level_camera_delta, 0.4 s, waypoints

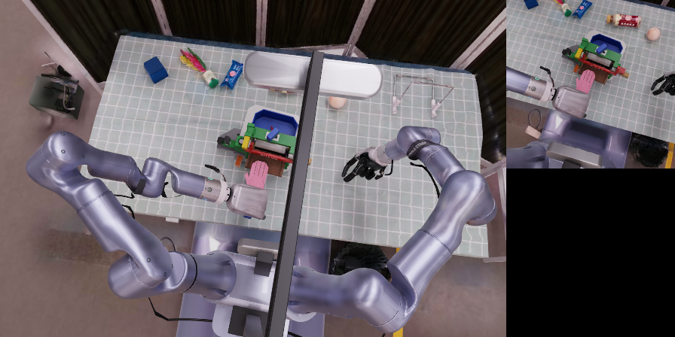R 284 1051 284, -88 34 -33, 12 83 54, 39, tips -30 92 116, -48 123 138, -41 79 80, -55 82 68, -71 77 58. L -13 996 164, -8 97 -24, 97 2 -24, 21, tips 9 101 118, 30 115 147, 33 77 94, 46 80 80, 63 78 73. Camera 1177, 0 96 28, 100 0 0

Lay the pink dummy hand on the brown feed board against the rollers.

R500500500501499500507t500500499i500499500m500500500 L509502497500501500479t500500500i500499500l500500500
